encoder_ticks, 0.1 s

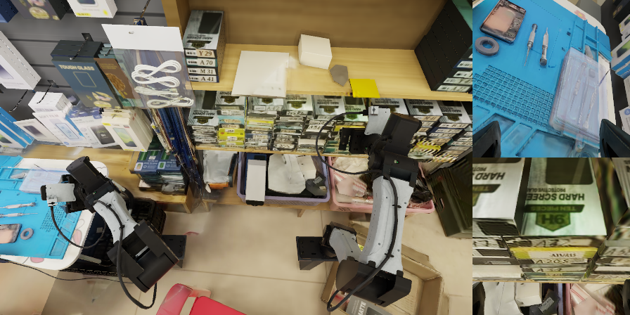R joints -19 52 65 -48 -14 -11, 276 -350 256, 82 -3 -57, -2 -100 1, 98. L joints 46 50 27 -9 -37 -50, 119 568 127, 4 91 -42, 88 17 45, 70. Camera -187 3 874, 52 2 -86, 1 -100 -1
1833,2641,2785,1500,1886,1927,98,2570,2614,2357,1946,1621,1475,70

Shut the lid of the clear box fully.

done
